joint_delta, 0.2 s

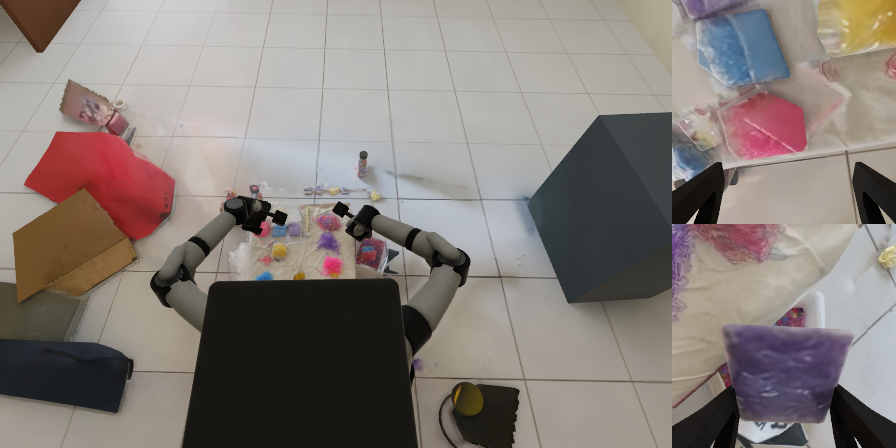R joints -72 37 -76 -94 64 57 7, 503 -117 315, 42 2 -91, 74 -59 33, 48. L joints -64 51 -63 -89 -10 12 -71, 513 236 320, 9 -3 -100, -96 26 -9, 68. Camera -154 -15 1420, 52 -1 -85, -1 -100 1

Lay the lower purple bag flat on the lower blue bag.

R458479401599772366627489 L494431498508504607483501
